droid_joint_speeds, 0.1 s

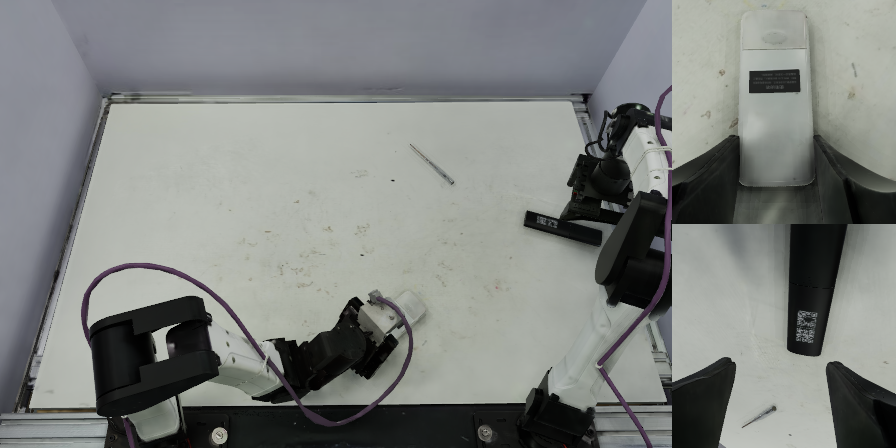R joints -21 118 100 -65 5 89, 410 -435 90, 10 -13 -99, -93 34 -14, 67. L joints -73 97 29 37 -20 -10, 167 -47 23, 58 -66 -48, -77 -64 -3, 54. Camera -153 26 947, 51 0 -86, -1 -100 0

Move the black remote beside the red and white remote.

[0.00, 0.04, -0.12, 0.13, 0.01, -0.02, 0.26, 0.00, 0.00, 0.00, 0.00, 0.00, 0.00, 0.77]
